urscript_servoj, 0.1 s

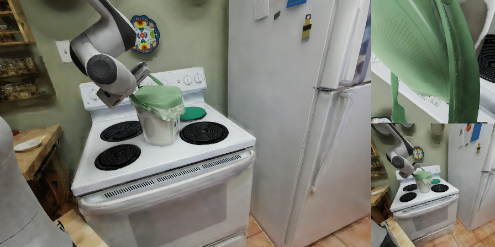R joints 10 -11 6 -152 135 146 37, 465 166 273, 69 61 -40, -71 43 -56, 49. Camera 33 -436 438, 70 57 -43, 59 -80 -9
servoj([0.1796, -0.1853, 0.1044, -2.6457, 2.3475, 2.5484, 0.6521])
rq_move(95)

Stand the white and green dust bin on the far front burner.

servoj([0.2272, -0.2082, 0.0906, -2.5411, 2.0483, 2.7650, 1.1610])
rq_move(89)
